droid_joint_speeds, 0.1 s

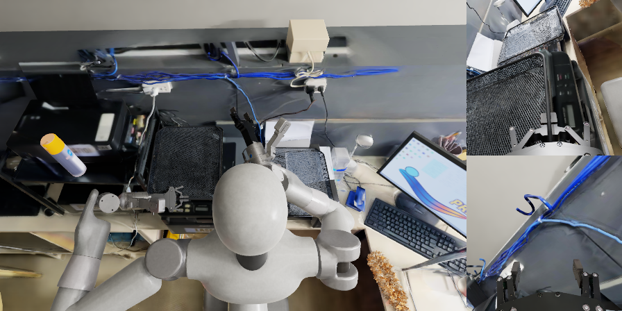R joints 44 17 -51 -126 74 -8 -65, 479 31 544, 94 32 13, 31 -61 -73, 70. L joints 73 59 -72 -127 -45 -19 -70, 237 233 366, 26 -85 -46, -88 0 -48, 4. Camera -165 36 1277, 54 2 -84, 1 -100 -2

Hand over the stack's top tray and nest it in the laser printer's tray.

[0.00, 0.00, 0.00, 0.00, 0.00, 0.00, 0.00, 0.00, 0.16, 0.21, -0.04, 0.08, -0.07, 0.19, -0.01, 1.00]
